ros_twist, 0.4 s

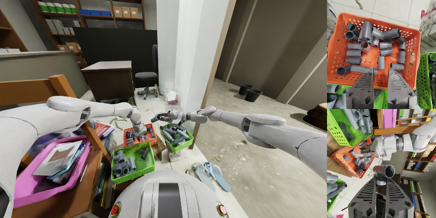R 663 63 276, 36 89 -28, 0 30 95, 36. L 600 207 75, 17 -2 -98, 46 -88 10, 53. Base. Camera 40 23 758, 84 0 -55, 0 -100 0

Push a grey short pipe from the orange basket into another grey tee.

right_twist: {linear: {x: 0.002, y: 0.003, z: 0.005}, angular: {x: -0.02, y: -0.01, z: 0.03}}
right_gripper: {position: 0.000}
left_twist: {linear: {x: 0.003, y: 0.006, z: -0.010}, angular: {x: 0.01, y: 0.01, z: 0.01}}
left_gripper: {position: 0.055}
cmd_vel: {linear: {x: 0.000, y: 0.000}, angular: {z: 0.000}}
